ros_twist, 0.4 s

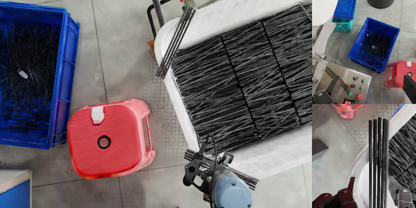R 244 -424 549, 0 0 -100, 71 -70 0, 50. L 381 273 1125, 50 0 -87, -3 -100 -1, 88. Camera 460 -351 1596, 2 2 -100, -34 -94 -2

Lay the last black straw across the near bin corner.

right_twist: {linear: {x: 0.005, y: -0.009, z: 0.020}, angular: {x: 0.00, y: 0.00, z: 0.00}}
right_gripper: {position: 0.050}
left_twist: {linear: {x: 0.000, y: 0.000, z: 0.000}, angular: {x: 0.00, y: 0.00, z: 0.00}}
left_gripper: {position: 0.088}
